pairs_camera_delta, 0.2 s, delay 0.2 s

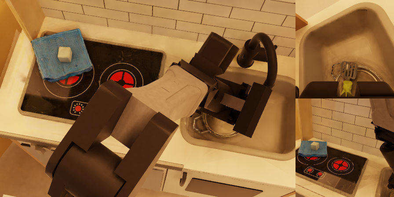R 162 9 858, 63 26 73, -40 92 2, 2. Camera 780, 0 -35 -94

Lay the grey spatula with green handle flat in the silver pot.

position x=+8 y=-18 z=+12 rotation rx=+6.4 ry=+1.5 rz=-8.2 grip=+14
